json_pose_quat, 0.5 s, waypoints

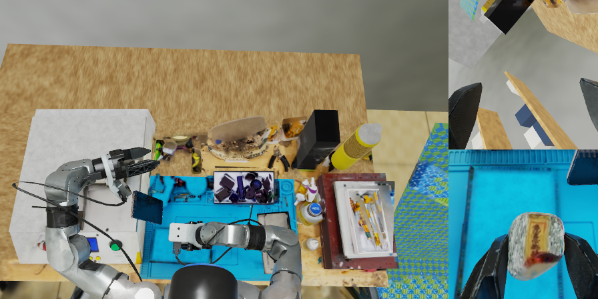R 168 104 30, 0 65 -76, 100 -1 -1, 41. L 334 159 269, 36 -89 -28, 60 45 -66, 82. Camera 78 -22 1034, 34 1 -94, 3 -100 0
{"right": {"position": [0.168, 0.104, 0.030], "rotation": [0.245, -0.669, -0.659, -0.242], "gripper": 0.041}, "left": {"position": [0.334, 0.159, 0.269], "rotation": [0.339, 0.167, 0.782, -0.496], "gripper": 0.082}}

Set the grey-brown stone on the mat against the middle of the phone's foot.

{"right": {"position": [0.221, 0.112, 0.042], "rotation": [0.257, -0.659, -0.662, -0.248], "gripper": 0.000}, "left": {"rotation": [0.339, 0.168, 0.781, -0.496]}}
